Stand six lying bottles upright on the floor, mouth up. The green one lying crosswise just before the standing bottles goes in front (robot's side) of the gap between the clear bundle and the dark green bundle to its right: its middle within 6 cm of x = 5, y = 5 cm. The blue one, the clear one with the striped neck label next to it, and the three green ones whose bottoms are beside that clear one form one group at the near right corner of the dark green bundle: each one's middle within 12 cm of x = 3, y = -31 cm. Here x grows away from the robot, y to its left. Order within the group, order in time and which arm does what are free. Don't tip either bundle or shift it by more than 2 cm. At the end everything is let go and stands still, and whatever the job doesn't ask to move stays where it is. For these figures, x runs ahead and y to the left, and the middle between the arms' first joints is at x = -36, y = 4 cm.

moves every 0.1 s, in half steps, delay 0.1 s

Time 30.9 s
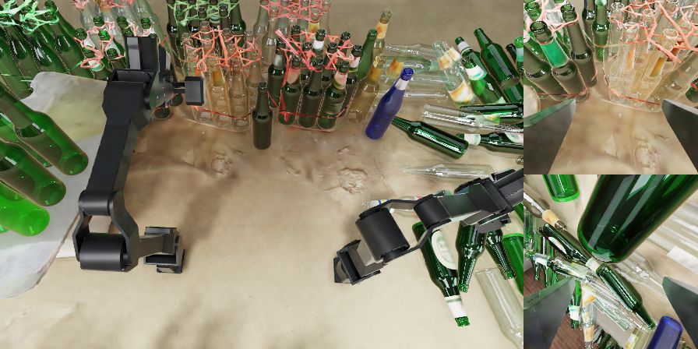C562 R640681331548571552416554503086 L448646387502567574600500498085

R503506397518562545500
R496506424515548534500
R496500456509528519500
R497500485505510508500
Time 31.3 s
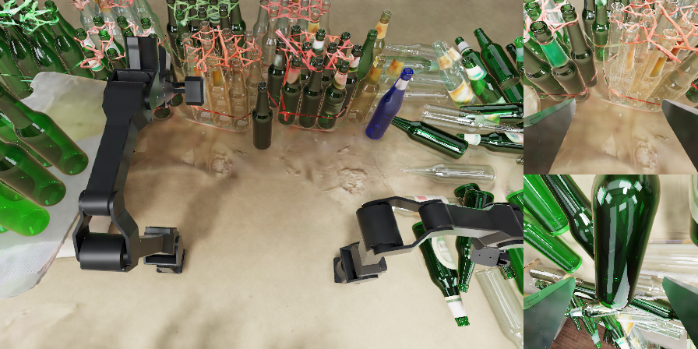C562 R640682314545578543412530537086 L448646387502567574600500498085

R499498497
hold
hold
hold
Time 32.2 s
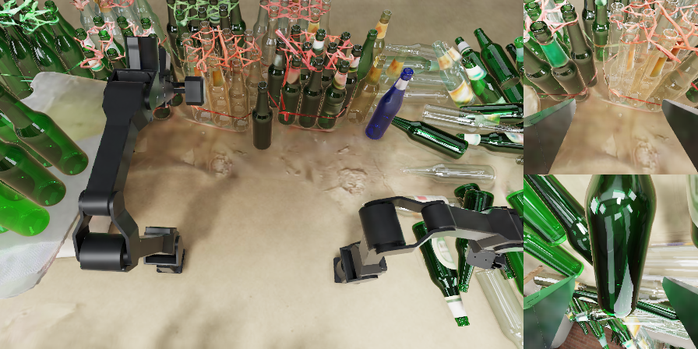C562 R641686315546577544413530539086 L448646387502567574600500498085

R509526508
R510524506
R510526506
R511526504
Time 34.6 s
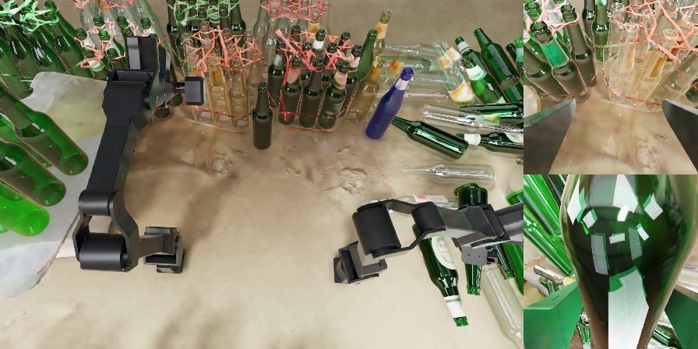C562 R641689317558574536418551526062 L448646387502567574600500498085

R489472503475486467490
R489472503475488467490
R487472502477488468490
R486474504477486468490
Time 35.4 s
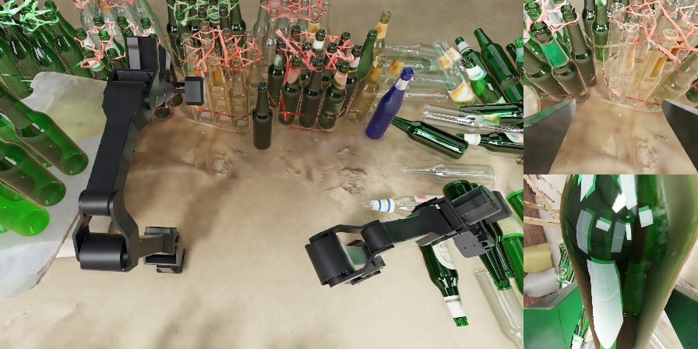C562 R634679319581552528450585487062 L448646387502567574600500498085

R486472508478488466490
R485474510478488466490
R485472510477486468490
R485472510477486468490
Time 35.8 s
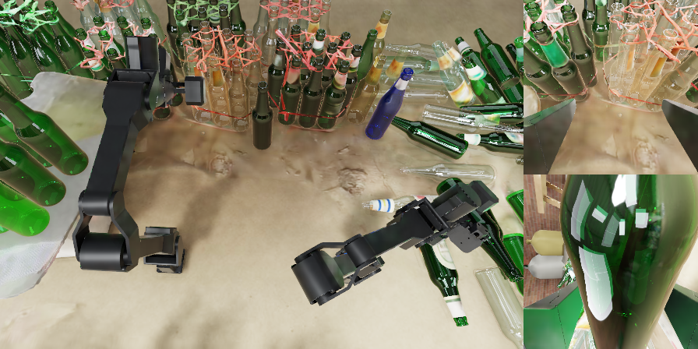C562 R631674321588538529471590469062 L448646387502567574600500498085

R483472509477488468490
R485472510478488466490
R484472511476488465490
R482474510477488468490
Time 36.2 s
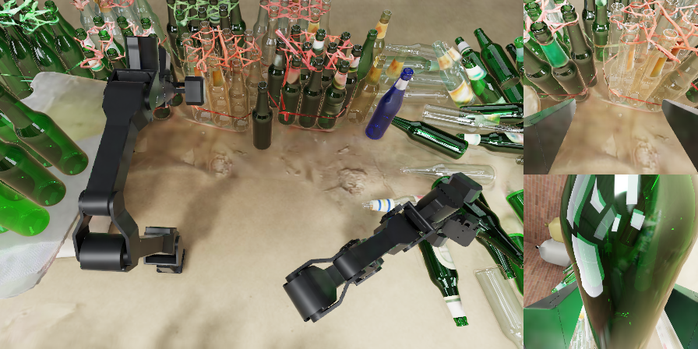C562 R628671323591525532492589454062 L448646387502567574600500498085

R481474512477488468490
R490482506487492478490
R496490502496496491490
R500494500
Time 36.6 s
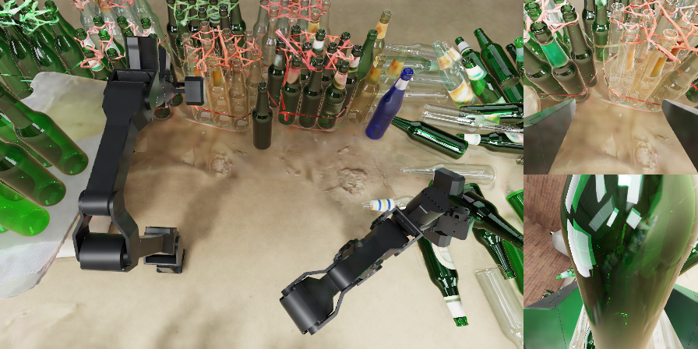C562 R625668325592514536510582443062 L448646387502567574600500498085

R501494503
R501494503
R499494502
R500496500
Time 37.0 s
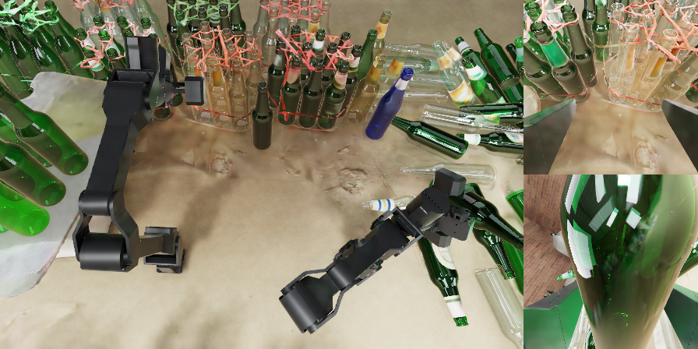C562 R625667325592514536510582444062 L448646387502567574600500498085

R500496500
hold
hold
hold
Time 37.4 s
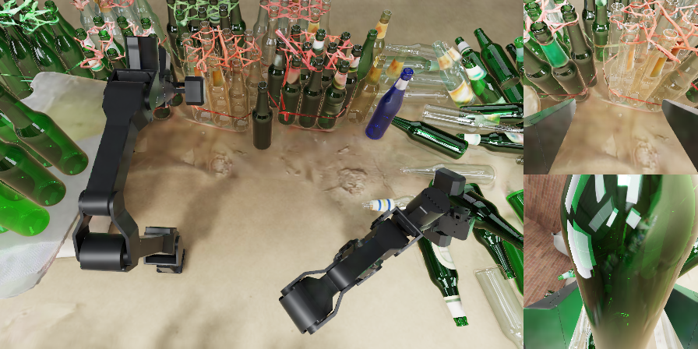C562 R625667325592513537511582444062 L448646387502567574600500498085

hold
R500502507497498501490
R496500530489488498490
R490498561481472493490
R481498591472458488490
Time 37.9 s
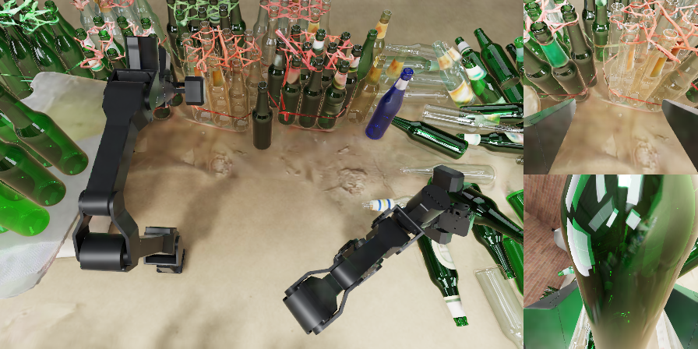C562 R624667331589514543516578440062 L448646387502567574600500498085

R469504616466448482490
R451508634462440478490
R433514646462434470490
R414522649463428464490
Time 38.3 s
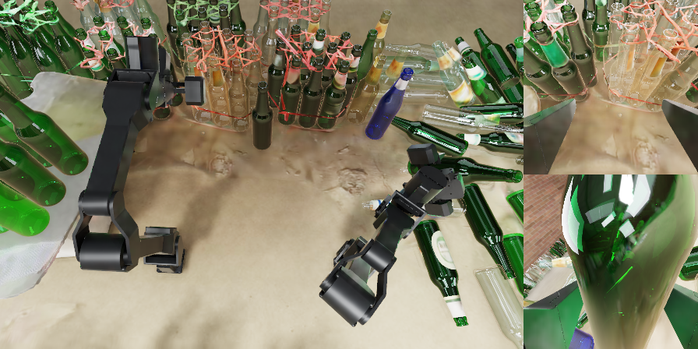C562 R615669356567518572552557437062 L448646387502567574600500498085

R395528647467426462490
R381536634472426458490
R372542619479428457490
R370544598485434459490
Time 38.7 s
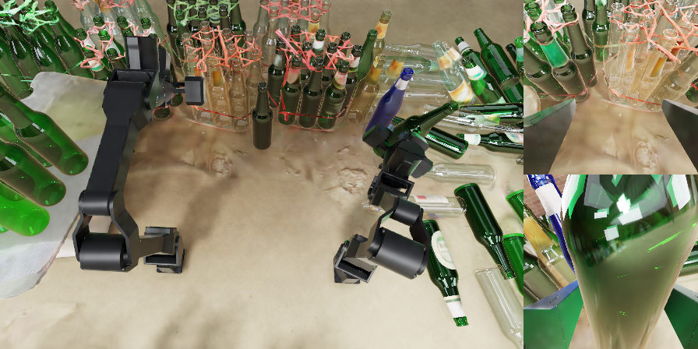C562 R591677383529521594591526467062 L448646387502567574600500498085

R375542578490440462490
R390538556493450468490
R415530538496462475490
R447518520499478486490
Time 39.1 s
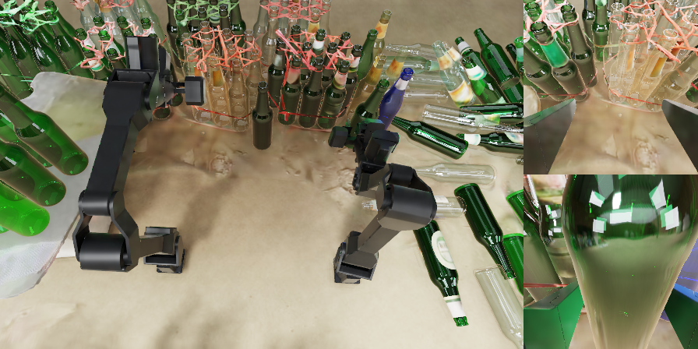C562 R569685395498523597600504501062 L448646387502567574600500498085

R480508507499492495490
R495502501
hold
hold
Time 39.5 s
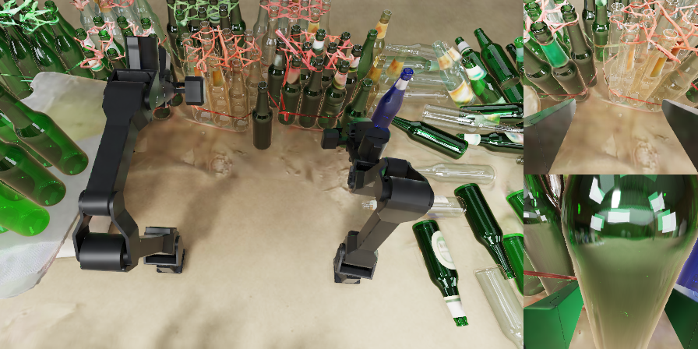C562 R567686396495524597600501504062 L448646387502567574600500498085

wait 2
R505504508
R508508514
R510512518
R509514517
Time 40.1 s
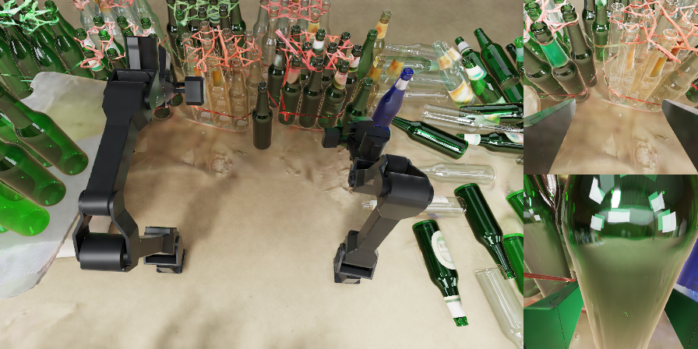C562 R568687398496523597600501504062 L448646387502567574600500498085

R506512513
R506508510
R503508506
R501508505
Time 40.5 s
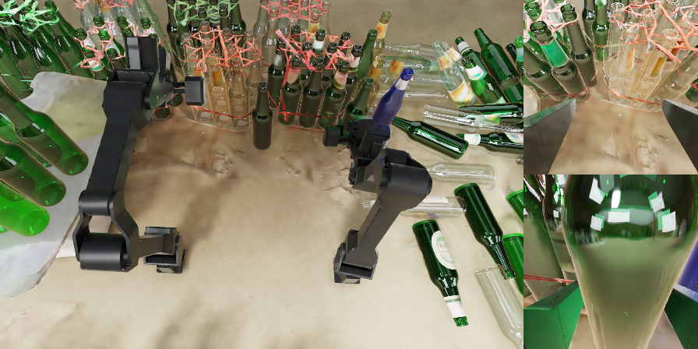C562 R569689400496523597600502504062 L448646387502567574600500498085

R501512505
R501516503
R499508502500500500525
R500504500500500500525
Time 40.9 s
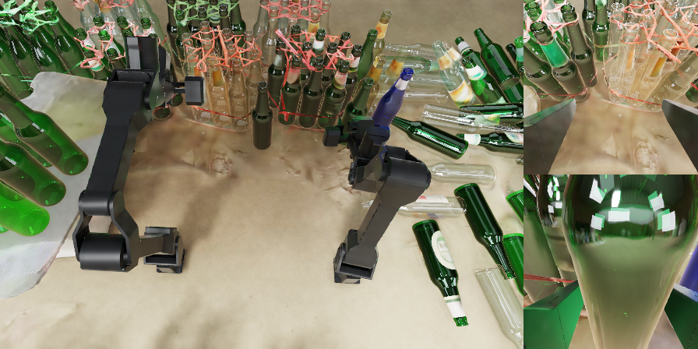C562 R569690401496522597600501504063 L448646387502567574600500498085

R498506499500500500522
R499504497
R499502486497500501500
R501498475
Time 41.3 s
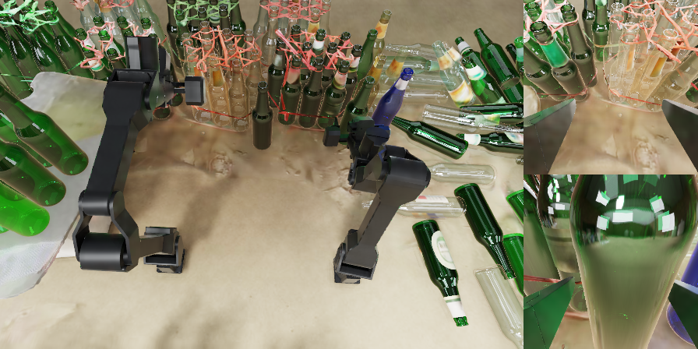C562 R569690400496522598600501504086 L448646387502567574600500498085

R500494472484498507500
R500494472472498512500
R498496471463498515500
R499492474463500515500
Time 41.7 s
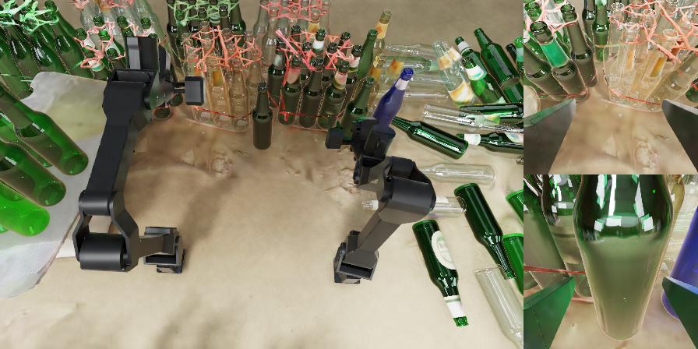C562 R570688396494534594600506504086 L448646387502567574600500498085

R502492473463500515500
R504490474463500515500
R503488476462500517500
R502488478460500516500
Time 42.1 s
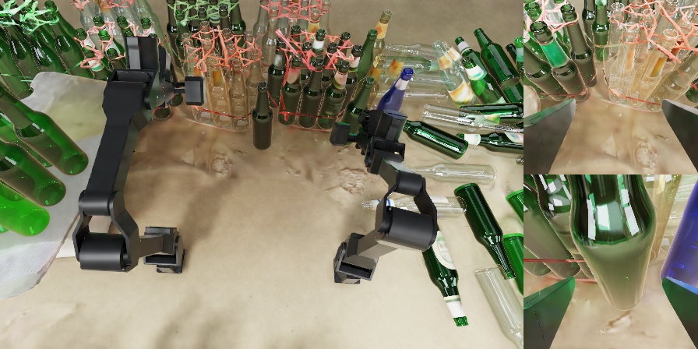C562 R571685390488558581598519501086 L448646387502567574600500498085

R500488477460498516500
R502486478463498515500
R502486478463500515500
R502486478463500515500
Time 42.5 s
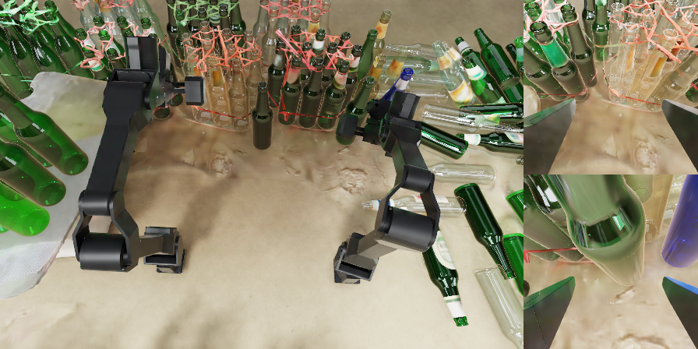C562 R571682387482574565596528495086 L448646387502567574600500498085

R502484478462500517500
R502484478462498517500
R502480480463498515500
R502482480461498514500
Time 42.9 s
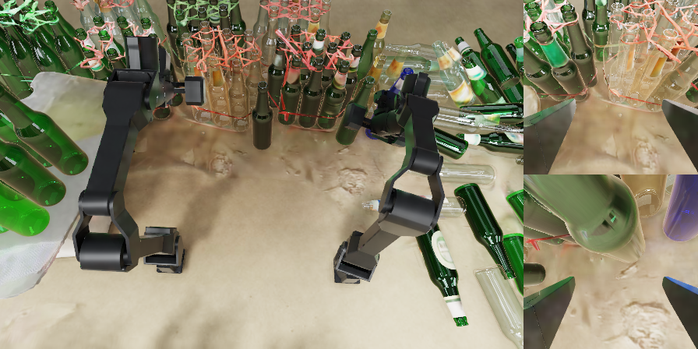C562 R572678382472586541592537486086 L448646387502567574600500498085

R502490489476500509500
R500500496492500505500
R500504500
hold
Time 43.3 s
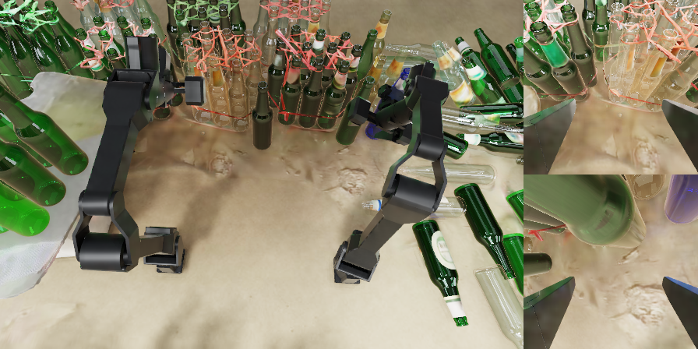C562 R572676381468589533590539483086 L448646387502567574600500498085

R498504499
hold
R506504497497504501500
R522504490495514501500
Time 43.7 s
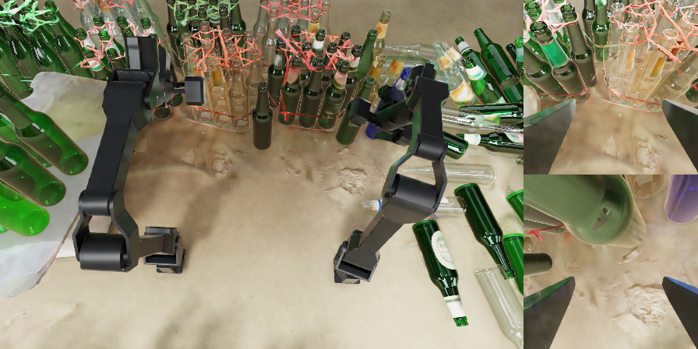C562 R572676381468589533590539482086 L448646387502567574600500498085

R547506479491530507500
R570512464488548509500
R588514450483562513500
R599518435481574517500
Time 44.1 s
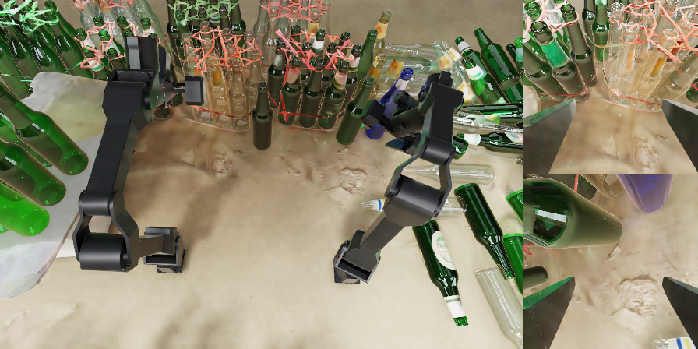C562 R585678375473590534578541454086 L448646387502567574600500498085

R603518419480584518500
R603520403478592522500
R599520391479598525500
R588520378481604528500
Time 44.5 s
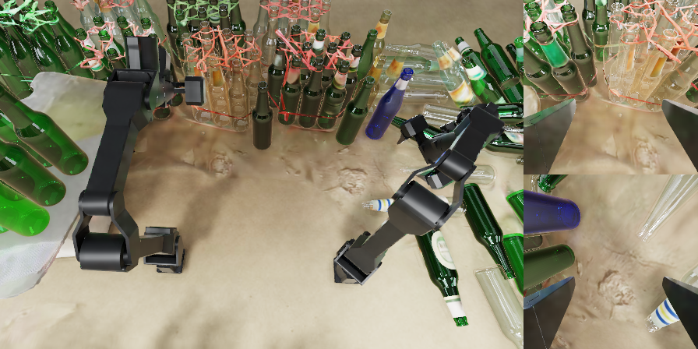C562 R607682357482592535529539413086 L448646387502567574600500498085

R576520371483606529500
R561520364483606529500
R544520366484604530500
R528518370487602530500
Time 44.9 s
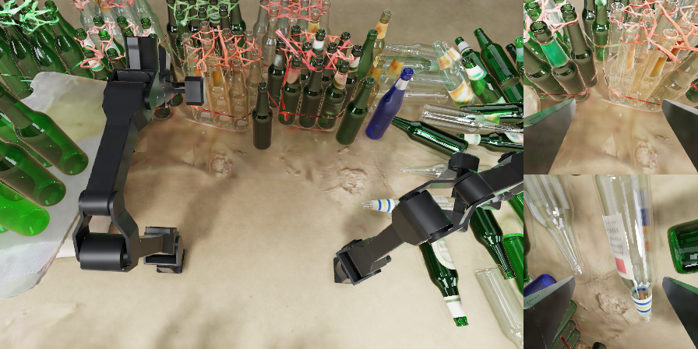C562 R621686330489593534455526415086 L448646387502567574600500498085

R515516379490598529500
R505516389492590525500
R495514402493580524500
R490512418495570520500
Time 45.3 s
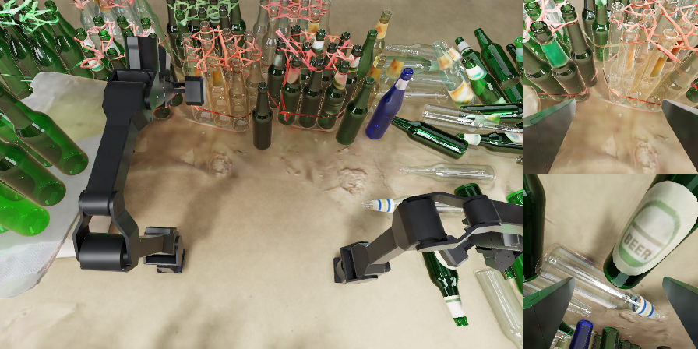C562 R623689306494594534410509458086 L448646387502567574600500498085

R485510438499556518500
R489506456499542513500
R495504474498524508500
R497502489499510502500
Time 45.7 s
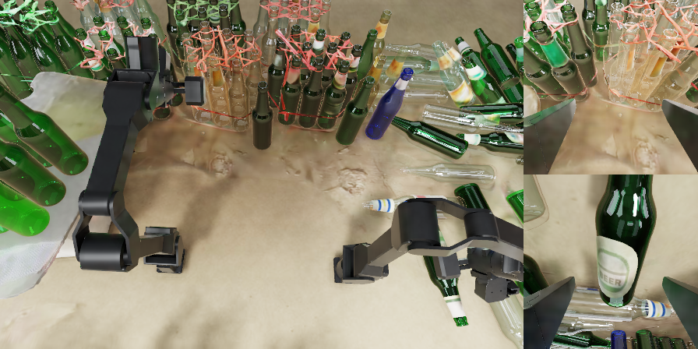C562 R621690296495594534401499488086 L448646387502567574600500498085

hold
hold
hold
hold
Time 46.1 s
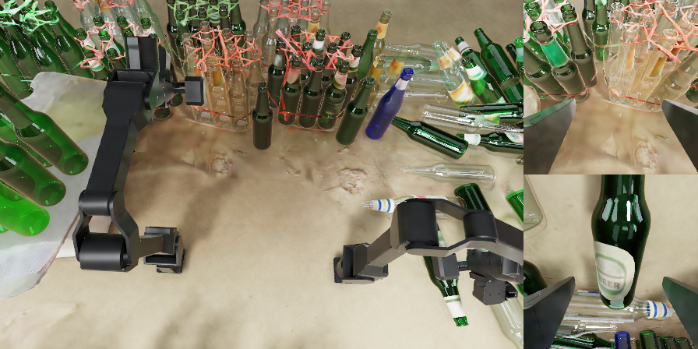C562 R621691296496594533401499489086 L448646387502567574600500498085

hold
R498510499
R494522499
R496528500500502500500
R498528499
R498530499
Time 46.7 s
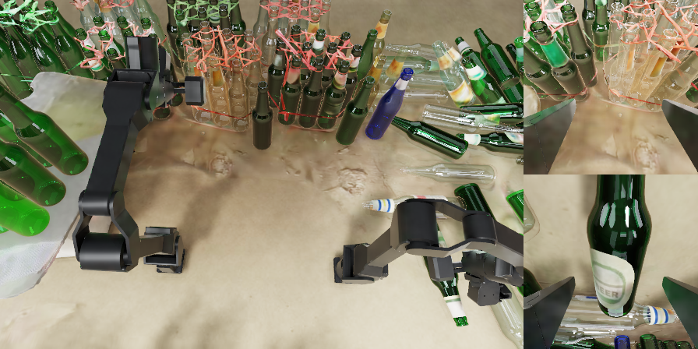C562 R620695296496594533401500489086 L448646387502567574600500498085

R500530500
R502528501
R500528500
R500528500
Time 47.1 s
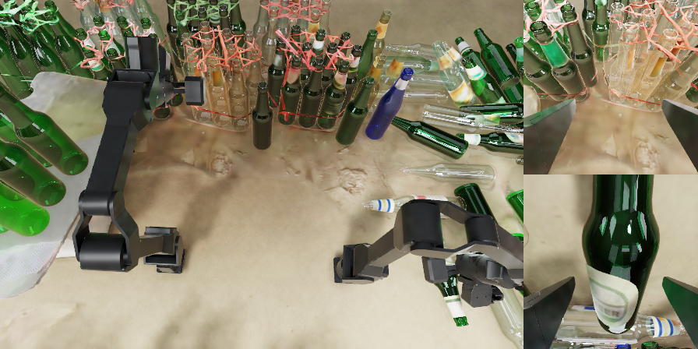C562 R620701296496594533401500489086 L448646387502567574600500498085

R500528500
R500526500
R500524500
R500518500
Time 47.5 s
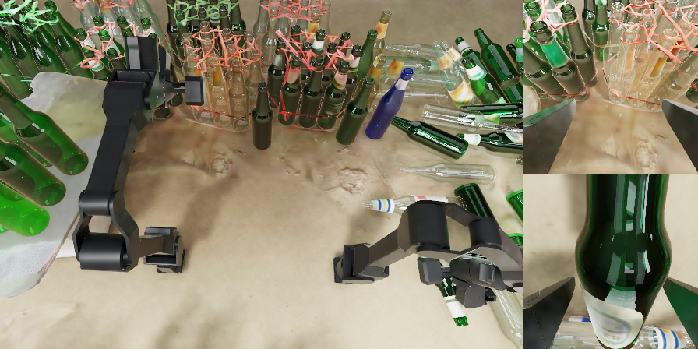C562 R620706296496594533401500489086 L448646387502567574600500498085

R502514501
R500508500500500500482
R500504500502500501482
R500500500500500500463
